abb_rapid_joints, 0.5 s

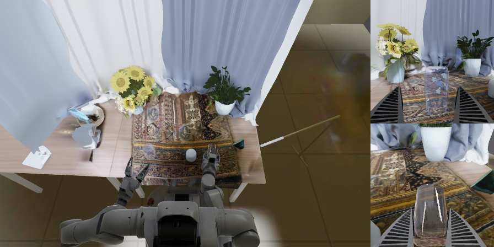R joints -98 -4 -15 -130 16 -41 -36, 488 -196 35, 81 -18 -56, -22 -98 0, 69. L joints 80 63 64 -83 -28 -68 34, 415 252 84, 95 -31 4, -31 -95 -1, 109. Camera -129 -27 1365, 54 0 -84, 0 -100 0
T_ROB_R: MoveAbsJ [-98.3,-4.1,-15.2,-130.0,16.2,-40.5,-36.3], vmax, fine, tool0;
T_ROB_R: g_MoveTo 69.4;
T_ROB_L: MoveAbsJ [80.4,63.2,64.2,-83.4,-28.0,-68.0,34.2], vmax, fine, tool0;
T_ROB_L: g_MoveTo 108.5;

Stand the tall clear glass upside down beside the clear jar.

T_ROB_R: MoveAbsJ [-98.0,-6.4,-16.5,-135.9,15.4,-46.2,-36.7], vmax, fine, tool0;
T_ROB_R: g_MoveTo 28.8;
T_ROB_L: g_MoveTo 110.2;
